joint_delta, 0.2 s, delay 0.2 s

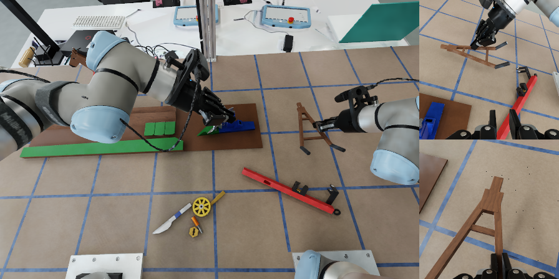R joints 60 -83 132 -156 -66 -45, 531 -396 101, 40 23 -89, 34 -94 -9, 9. L joints -100 -99 -106 -62 39 64, 471 -54 283, -10 -78 -62, -95 -11 29, 19. Camera 219 -14 696, 41 3 -91, -2 -100 -5

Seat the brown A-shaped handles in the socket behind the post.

R520474491589547639491 L500500499501500501500
